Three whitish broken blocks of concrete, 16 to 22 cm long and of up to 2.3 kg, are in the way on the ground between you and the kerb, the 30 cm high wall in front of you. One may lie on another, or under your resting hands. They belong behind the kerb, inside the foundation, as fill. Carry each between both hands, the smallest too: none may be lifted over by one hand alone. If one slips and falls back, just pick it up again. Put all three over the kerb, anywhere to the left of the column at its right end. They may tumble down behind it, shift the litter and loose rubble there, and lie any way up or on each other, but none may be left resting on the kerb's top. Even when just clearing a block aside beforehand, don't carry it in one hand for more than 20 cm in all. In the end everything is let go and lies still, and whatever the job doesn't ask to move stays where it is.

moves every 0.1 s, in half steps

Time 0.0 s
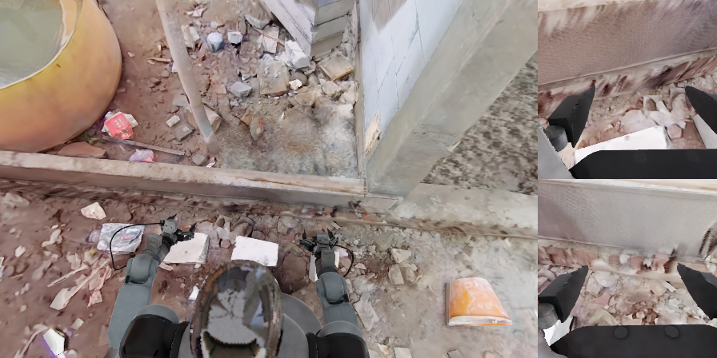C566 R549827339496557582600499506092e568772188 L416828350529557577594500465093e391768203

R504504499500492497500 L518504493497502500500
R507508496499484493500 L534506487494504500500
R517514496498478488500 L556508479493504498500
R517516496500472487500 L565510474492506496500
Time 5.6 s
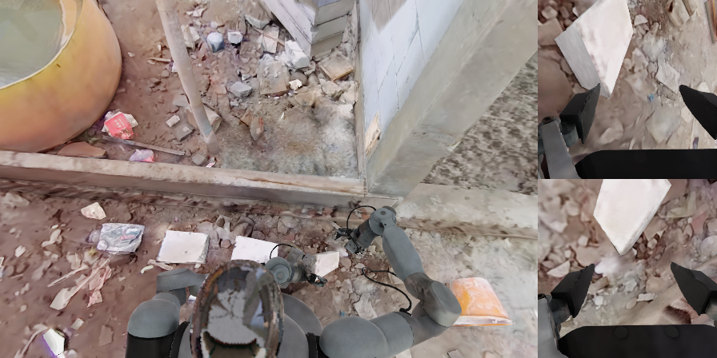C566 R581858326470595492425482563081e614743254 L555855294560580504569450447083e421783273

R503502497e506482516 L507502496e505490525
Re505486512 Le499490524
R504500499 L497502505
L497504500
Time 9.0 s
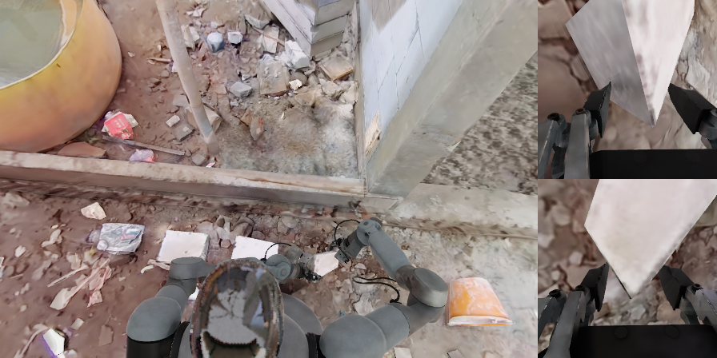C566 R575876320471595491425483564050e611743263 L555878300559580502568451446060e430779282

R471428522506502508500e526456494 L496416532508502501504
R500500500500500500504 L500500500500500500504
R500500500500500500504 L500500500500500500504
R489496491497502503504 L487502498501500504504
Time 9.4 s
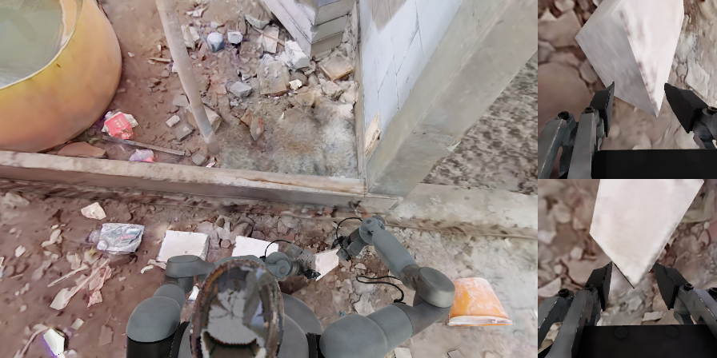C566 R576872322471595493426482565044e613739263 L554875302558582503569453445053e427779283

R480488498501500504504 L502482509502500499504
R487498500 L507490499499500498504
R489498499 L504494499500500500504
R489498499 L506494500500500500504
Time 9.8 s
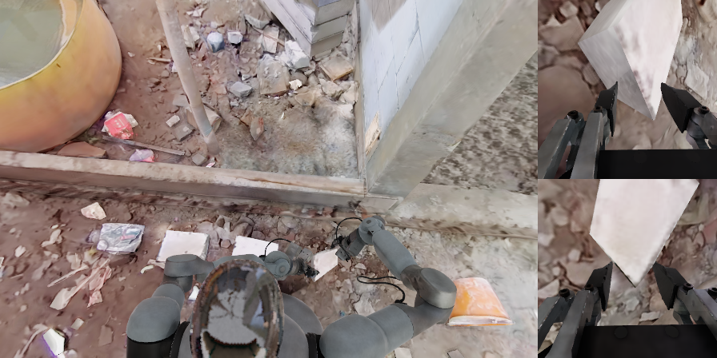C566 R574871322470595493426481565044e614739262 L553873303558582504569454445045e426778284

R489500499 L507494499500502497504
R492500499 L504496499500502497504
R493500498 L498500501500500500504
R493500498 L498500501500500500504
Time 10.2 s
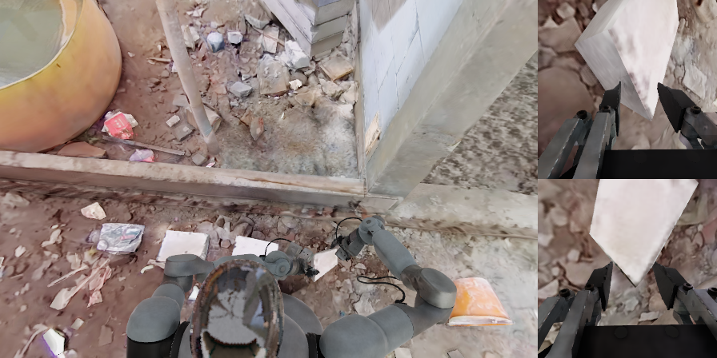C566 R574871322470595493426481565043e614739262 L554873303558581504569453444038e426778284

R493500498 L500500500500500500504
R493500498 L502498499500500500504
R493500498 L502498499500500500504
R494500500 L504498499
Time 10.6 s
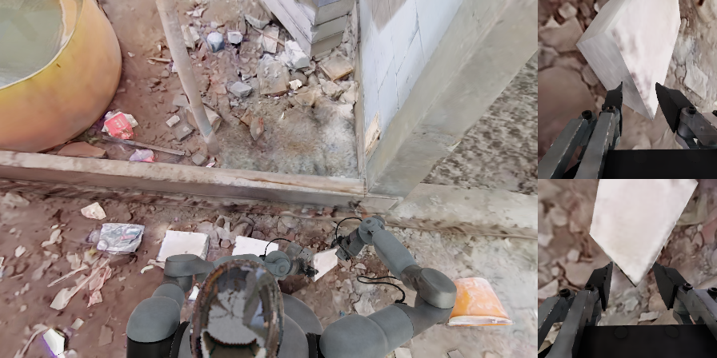C566 R574871322470595493426481565043e614739262 L553873303558581504569454445034e427778284

R496500498 L504498499
R504506499498498501508 L512496487506506500540
R513512500 L522492474511510501540
R520516499500500500540 L521502459514512501540
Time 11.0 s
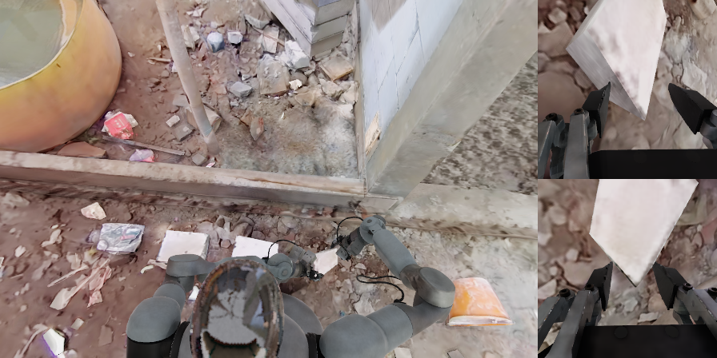C566 R574872322468595493426480564048e613740263 L557871300558581506566457439068e428778284

R527518498499500498540 L511516454515512503528
R525530508497500497530 L496536461511510504511
R520540527500502497512 L492544475508506504500
R519546516e476516533 L490552501505502503494
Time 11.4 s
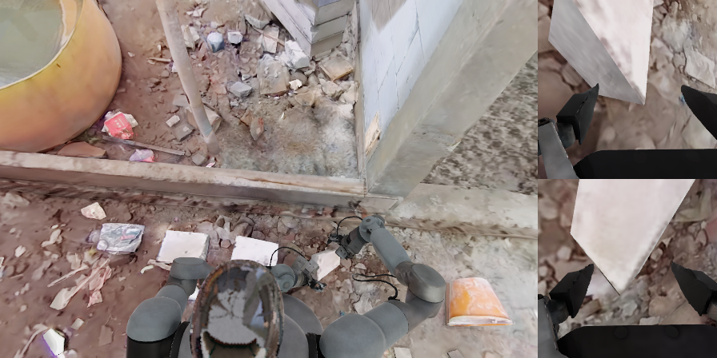C566 R574877324466594492426479564082e610743266 L558876295558581509563462432086e430779282

R520546496499502493500e482508525 L495552507501500502494
R521532488499500493494 L497540518501498502487
R512518493500500494494 L496530517501500504489
R518510493500504494487 L496516517503502503487
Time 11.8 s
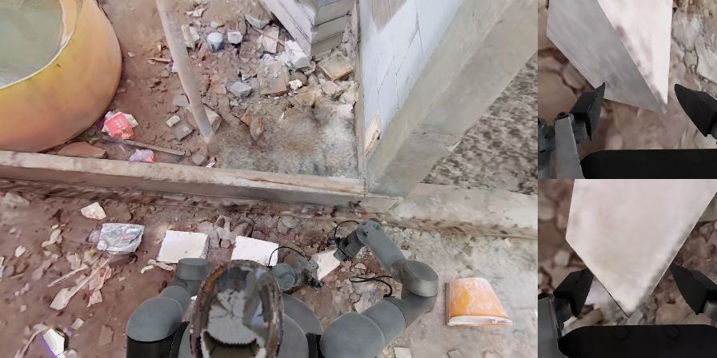C566 R573883322467594492426480565077e607745269 L558883297558581509563463432072e434780281

R515504493499506493487 L496508517504502502492
R517500496498512491487 L493502519508506501500
R515500496498516491492 L491500523513508502500
R500500500500500500500 L500500500500500500500
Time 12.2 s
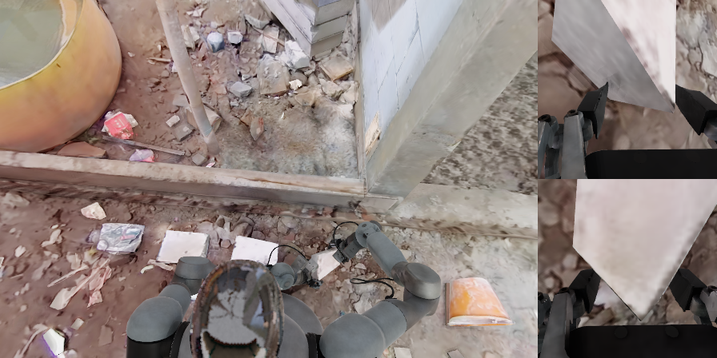C566 R575884321470595493430483570064e608744267 L558883298557581509561465429066e434779283

R500500500500500500500 L500500500500500500500
hold
L499502496
hold
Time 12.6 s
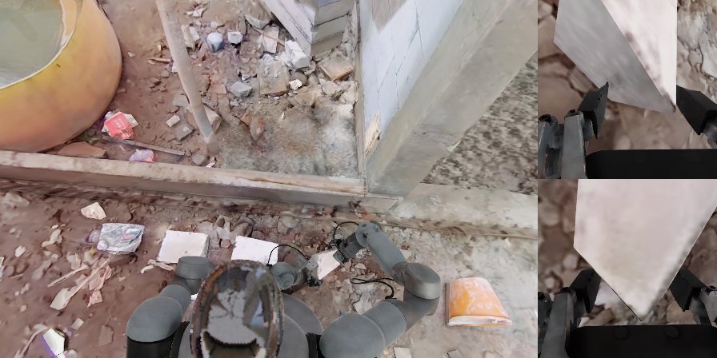C566 R575884321471595493431484570064e608744267 L558883298557581510561466429066e434779283

hold
L499502498500500500495
L500500500500500500495
R499500498 L501498502
R496500498 L504498502
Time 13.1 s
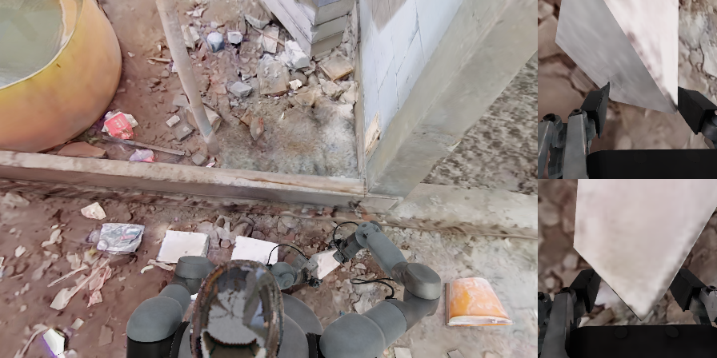C566 R575884321471595494431484570064e608744267 L557883298557582510561466429063e434779283

R496500498 L505496506502502499500
R495500497498502501500 L506494510503502497500
R496500495497506500500 L503494513506504498500
R496500495497510497500e504490505 L501494517509504498500
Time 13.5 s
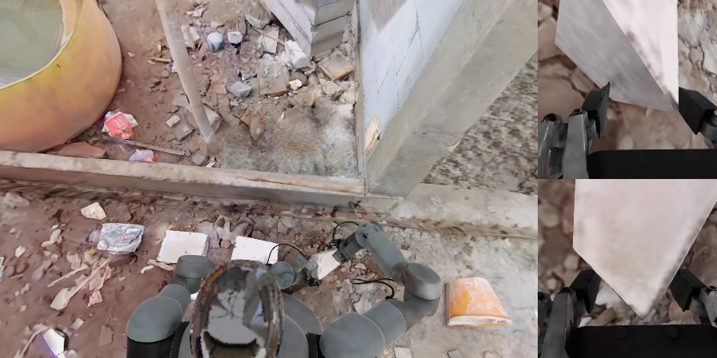C566 R575884321472596494434485573064e609744267 L557883298557581509559467426063e434779283

R496500493497512497500e505490503 L498494523513506500500e494500500
R495500491496512495500 L495494525516506500500e493500501
R497500490498516494500 L496492532516506500500
R495498491496520493500 L495492538518510500500
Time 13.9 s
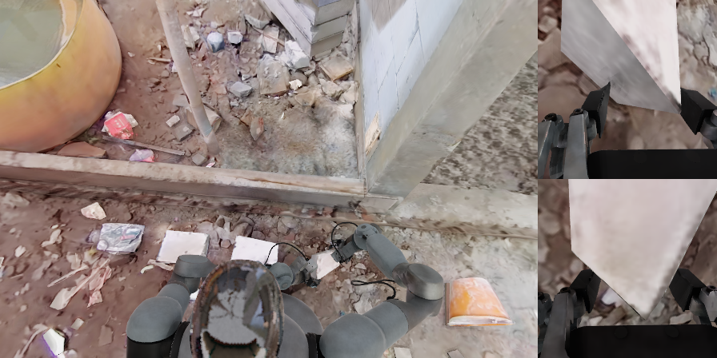C566 R576884321476597496442489581063e610743266 L556883300558581512554474420062e433778284

R494498487496522493500 L495494544520512502500
R493498488496522493500 L495494546521510500500
R490498485495524494500 L490492547524510501494e492496506
R486498486495524494500 L487492547524510501494e488496505
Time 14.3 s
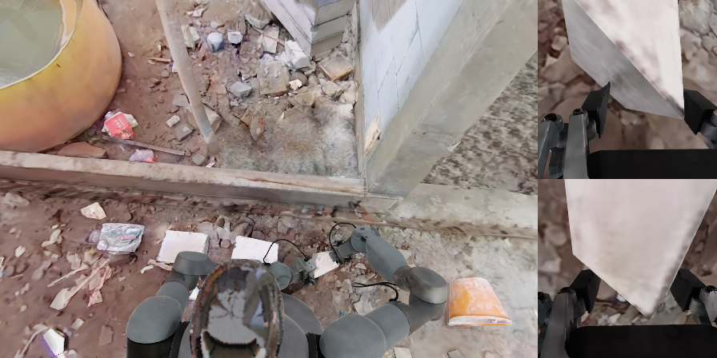C566 R577884319482598497458495591064e611742264 L554883303558580517545485412062e432777286

R483500486495522494500 L489492543521508500494
R483498489498522494500 L491492539520508502494
R482498491499518496500 L494492534518508500495
R483498496497514497500 L495494528516508500500
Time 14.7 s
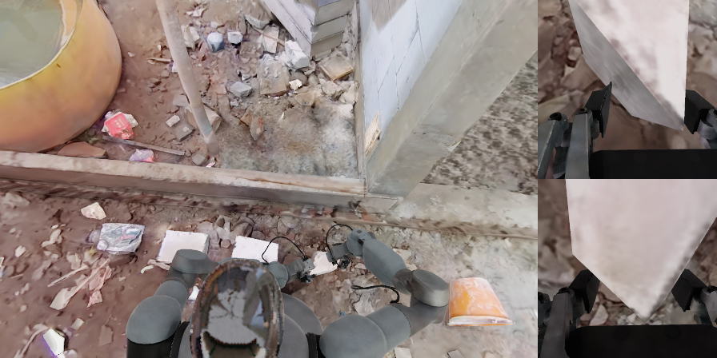C566 R577884316488599497472499596064e612743262 L552883307558578521539496408059e431776288

R487498498499510498500 L493496526511504501500
R492498499500506500500 L492498525508502501500e493502495
R497496503500502500510 L488498520506500500515e487506490
R504492505500500500510 L486498517503496500515
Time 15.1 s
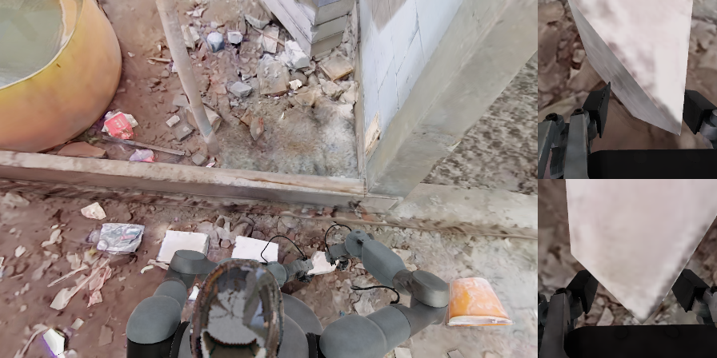C566 R575884315488599497476500597069e612743262 L551883309559578523537499407066e429776287

R514492507502500499508 L483498511503496500512
R526492509 L484500503
R529492512 L486502502
R523494512 L488502505
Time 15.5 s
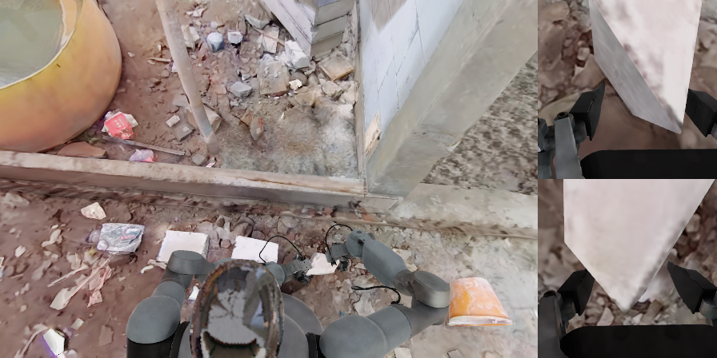C566 R576883315487599497476500597075e612742261 L549883309559577524537500407074e428776287

R522496510 L490502506
R521496509 L491504505
R521496509 L492504506
R519496510 L492504506
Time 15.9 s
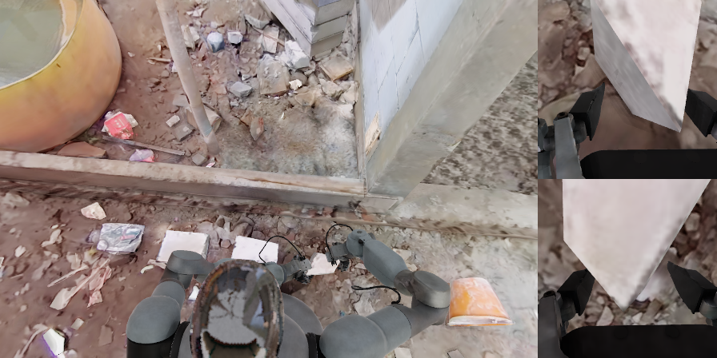C566 R576883315487599497476500597075e612742261 L549882308559577524537500407074e427776287

R518496509 L492504506
R515498506 L494504505
R511500501 L494504505
R507500499 L494504505
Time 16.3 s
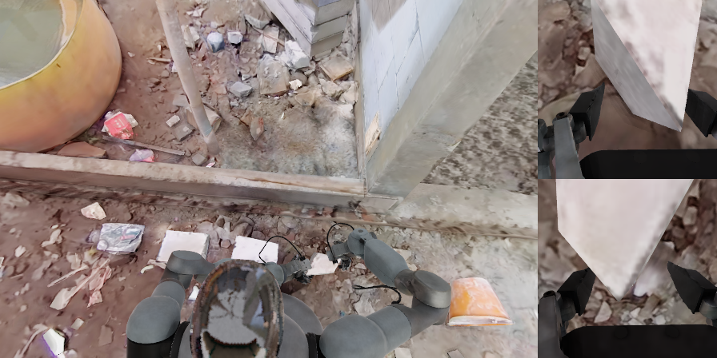C566 R578882317488599498476499597075e613742261 L549882309559577524538500407074e427776287

R503500497 L494504505
L495504504
L495502504
L497502503
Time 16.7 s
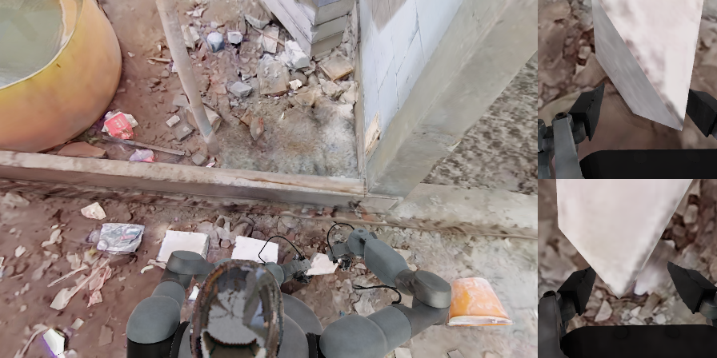C566 R578882317488599498476499597075e613742261 L549883309559577524538500407075e427776287

L497502503
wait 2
R493500495500490500500 L502500493
R485498492500478500500 L507500484
R481496493498482501494 L510500481498500501494
